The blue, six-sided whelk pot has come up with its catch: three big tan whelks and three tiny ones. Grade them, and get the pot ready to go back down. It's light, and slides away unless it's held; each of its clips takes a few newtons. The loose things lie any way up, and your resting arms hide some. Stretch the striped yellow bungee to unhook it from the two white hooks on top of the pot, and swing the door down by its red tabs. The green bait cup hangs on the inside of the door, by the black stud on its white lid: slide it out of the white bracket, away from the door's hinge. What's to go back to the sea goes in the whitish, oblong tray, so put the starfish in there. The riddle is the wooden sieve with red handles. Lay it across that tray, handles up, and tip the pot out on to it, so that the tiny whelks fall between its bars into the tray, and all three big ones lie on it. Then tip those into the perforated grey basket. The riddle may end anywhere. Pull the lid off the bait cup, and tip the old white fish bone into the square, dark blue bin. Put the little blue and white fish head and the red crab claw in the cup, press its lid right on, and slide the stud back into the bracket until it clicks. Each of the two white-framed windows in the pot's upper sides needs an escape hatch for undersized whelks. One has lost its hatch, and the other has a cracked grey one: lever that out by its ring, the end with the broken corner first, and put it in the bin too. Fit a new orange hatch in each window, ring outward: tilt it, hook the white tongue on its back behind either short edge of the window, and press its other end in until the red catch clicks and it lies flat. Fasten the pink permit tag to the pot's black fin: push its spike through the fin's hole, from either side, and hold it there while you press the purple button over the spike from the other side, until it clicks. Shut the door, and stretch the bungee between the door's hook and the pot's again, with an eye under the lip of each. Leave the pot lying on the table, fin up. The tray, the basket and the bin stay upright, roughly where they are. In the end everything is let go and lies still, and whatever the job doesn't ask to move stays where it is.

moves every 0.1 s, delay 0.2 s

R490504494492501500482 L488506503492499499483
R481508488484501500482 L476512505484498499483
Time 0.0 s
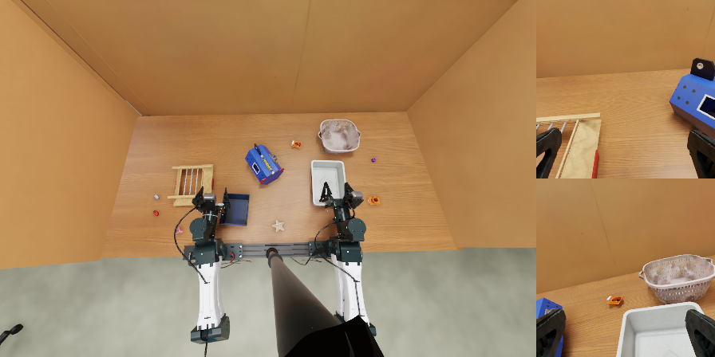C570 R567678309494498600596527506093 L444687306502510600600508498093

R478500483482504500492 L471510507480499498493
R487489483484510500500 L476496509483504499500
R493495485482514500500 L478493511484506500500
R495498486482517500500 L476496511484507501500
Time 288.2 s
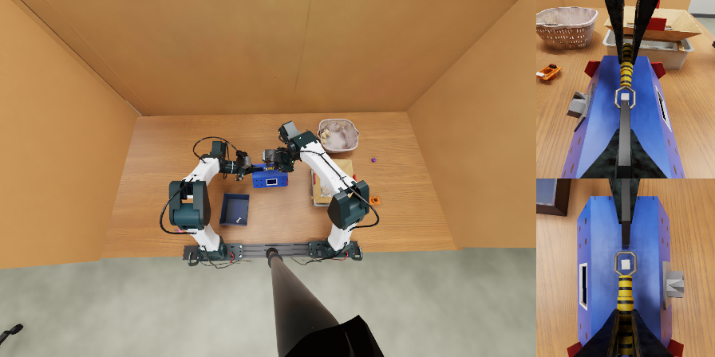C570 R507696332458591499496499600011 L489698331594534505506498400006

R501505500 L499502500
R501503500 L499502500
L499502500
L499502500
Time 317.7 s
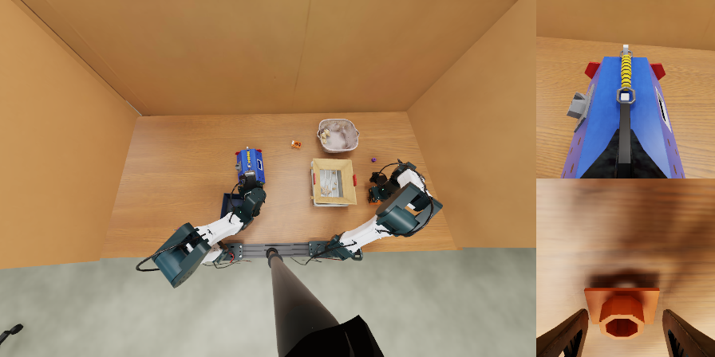C570 R631726300506598483600495505059 L479698326489532594599499512006

L510503501497507505494
L510503501496507505494
L510503501496507505494
L510503501497507505494
L510502501497507504494
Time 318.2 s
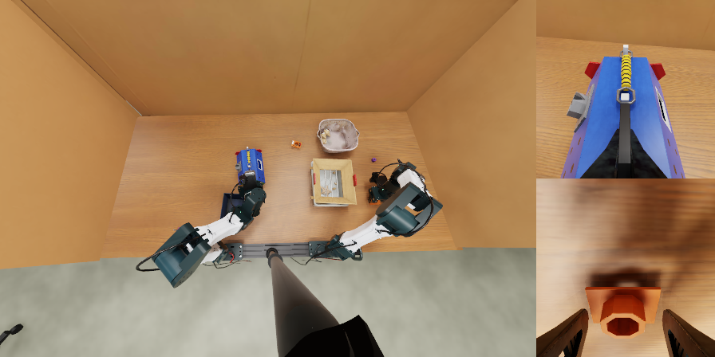C570 R631726300506598482600495505059 L479698326489532594599499512006

L510503501497507504494
L510503501497507504494
L510503501497507505494
L510503501497507505494
R500499500500500500460 L510503501497507504494
R500499500500500500460 L510503501497507505494
R500500501500500500463 L510503501497507505494
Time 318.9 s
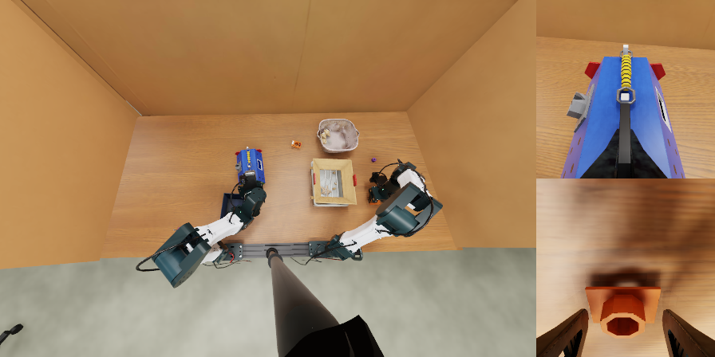C570 R631726300506598482600495505037 L479698326489532594599499512006

R500500501500500500472 L510503501497507505494
R500500500500500500472 L510503501497507505494
R500500500500500500472 L510503501497507505494
L510503501497507505494
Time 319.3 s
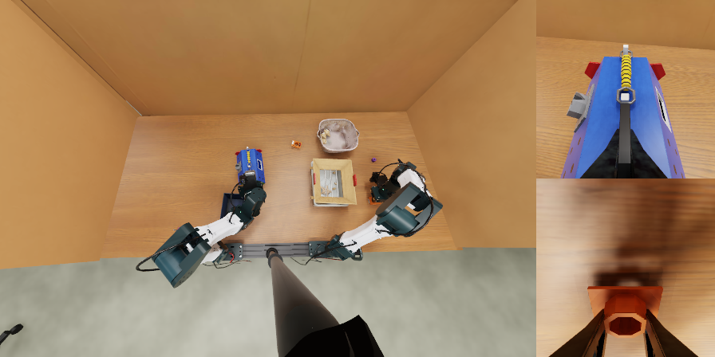C570 R630726300505598482600496505028 L479698326489532594599499512006

L510503501497507505494
L510503501497507505494
L510503501497507505494
L510503501497507505494
L510503501497507505494
L510503501497507505494
L510503501497507505494
L510503501497507505494
L510503501497507505494
L510503501497507505494
L510503501497507505494
L510503501497507505494
R499486503501500500490 L510503501496507505494
R498471507502499500490 L510503501496507505494
R498463526509496497490 L510502501497507504494
R496462543516492494490 L510502501497507504494
R489466553519489495490 L509502501497506504494
R485468555521488496490 L508502501498505503494
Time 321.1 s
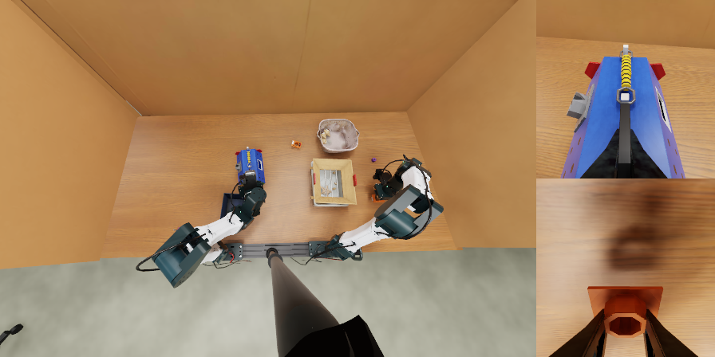C570 R631714307511599490599490509028 L479698326490533594599500511006

R484469557522488497490 L507502500498505503494
R483468557522487497490 L506502500499504502494
R479466557521485498490 L505502500499504501494
R475466556521484499490 L504502499499503501494
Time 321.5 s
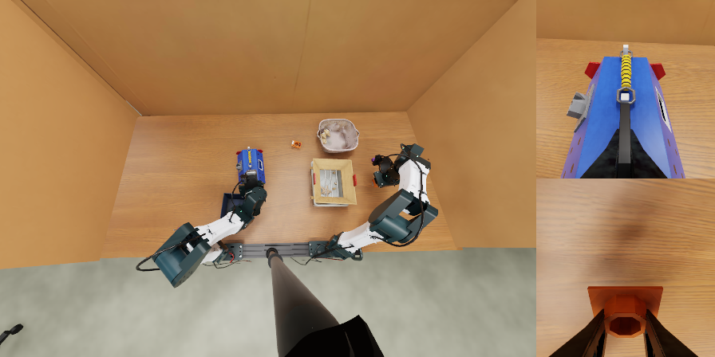C570 R627703324518598513597480517028 L480698326491533594600503509006

R470464554521483500490 L503502499
R466463552521483500490 L503502499
R461462550521482501490 L502502499
R458462549520481502490 L502502499
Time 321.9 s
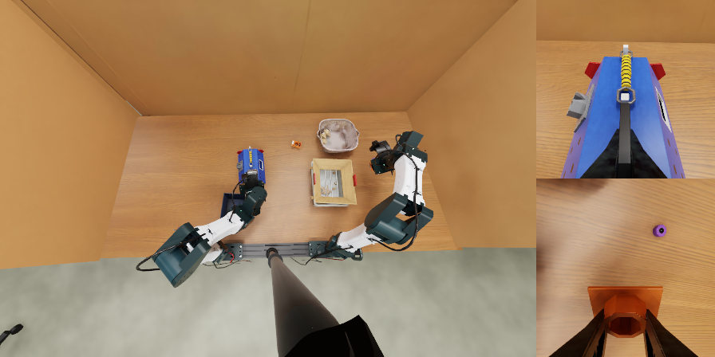C570 R621693338518593533593473525028 L480698327492533594600504508006

R458467542517482503490 L502502498
R459472537515483503490 L502502498
R462477531513484504490 L502502498
R460478529513484504490 L502502499
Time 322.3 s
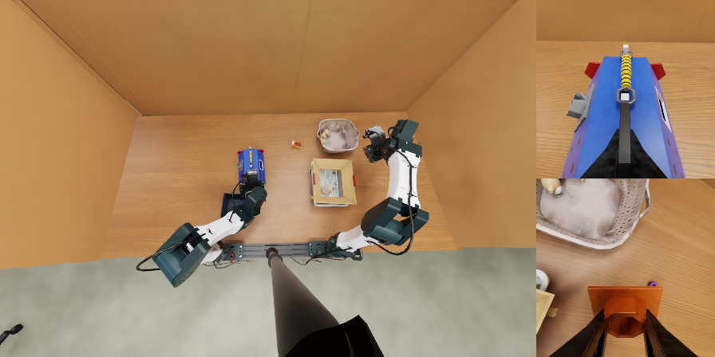C570 R610683351511585552589468534028 L480698327492533594600504507006

R458478528513483504490 L501502499
R456479526512483505490 L501502499
R453481524511482505490 L502502499
R451484522510482506490 L502502498
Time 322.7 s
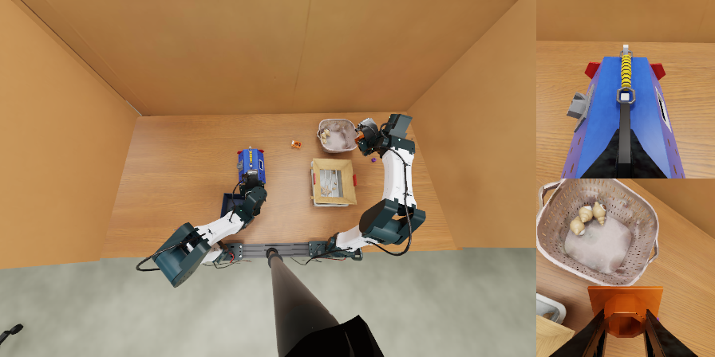C570 R599678359501579561584467542028 L480698327492533594600504507006

R451486521510482506490 L502502498
R449491518508482507490 L502502499
R448496516507481507490 L501502499
R447500514505481507490 L501502499
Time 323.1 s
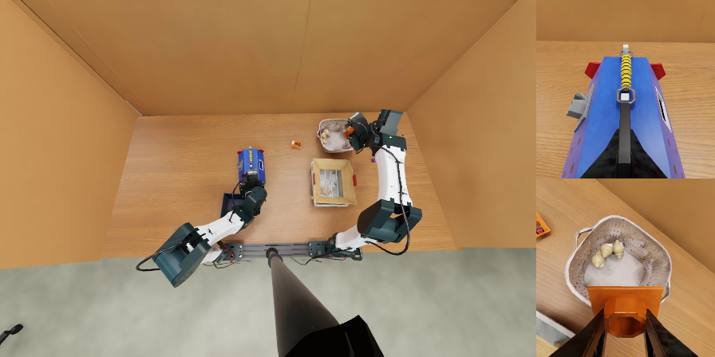C570 R585674365486572568578466552029 L480698327492533594600504507006

R447507510503481508490 L502502499
R447514508501482508490 L502502498
R447521506499482508490 L502502499
R447530502496482508490 L501502499
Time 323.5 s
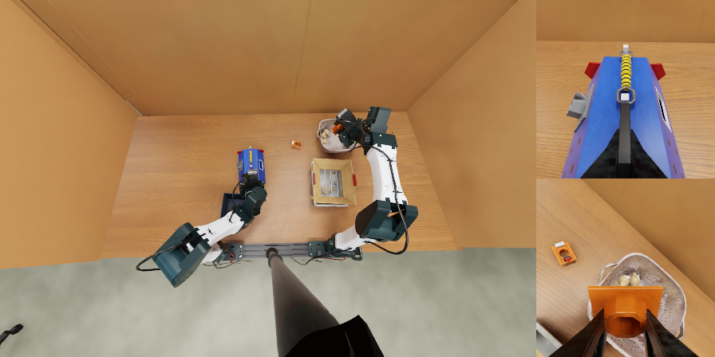C570 R572671368473567569572466561029 L480698327492533594600504507006

R448537499494482508490 L502502499
R449540496493482508490 L502502498
R449541493493483507490 L502502498
R449541490493483507490 L502502499
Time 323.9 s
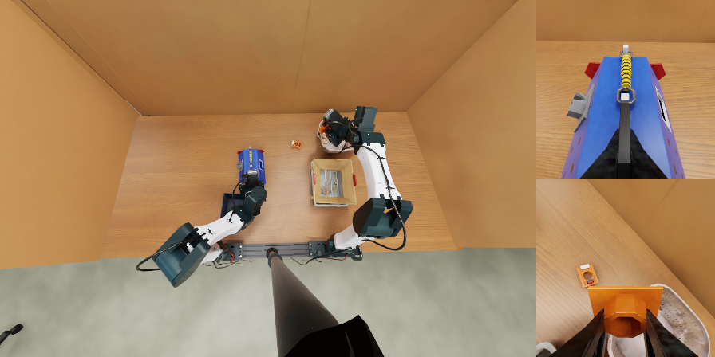C570 R558674369459565564563470571029 L480698327492533594600504507006

R450541488492483507490 L501502499
R451541485492483506490 L501502499
R452541483492483505490 L502502499
R452540481493483505490 L502502498
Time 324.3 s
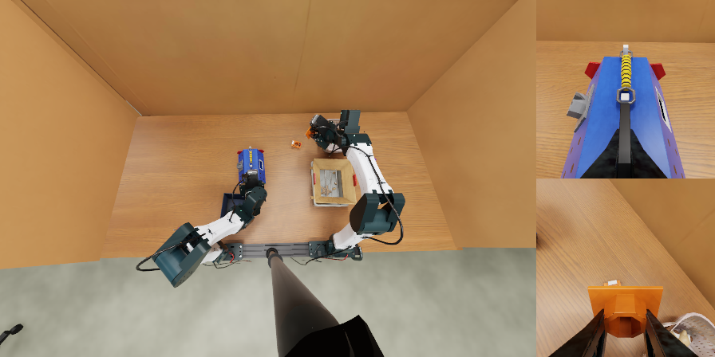C570 R542681366447565554553475581029 L480698327492533594600504507006

R452538479493484505490 L502502499
R453538476493484505490 L501502499
R454538475492484504490 L501502499
R456537473493484504490 L502502498
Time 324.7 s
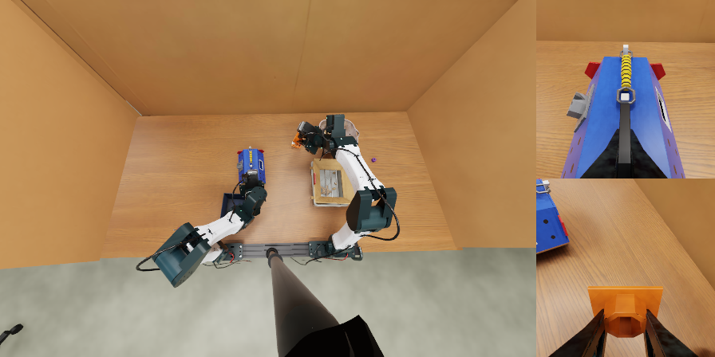C570 R531686362439564546543478588029 L480698327492533594600504507006

R456536471493484503490 L502502498
R457535469494484503490 L502502499
R457533468494483503490 L501502499
R460533468494484503490 L501502499
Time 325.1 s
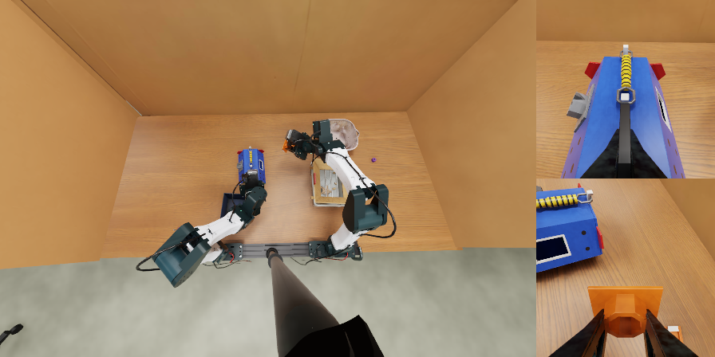C570 R518691355432564536531481593029 L480698327492533594600504507006

R465531471494486502490 L502502499
R471529474494488502490 L502502498
R475528480495491501490 L502502498
R479529484495493501490 L502502499
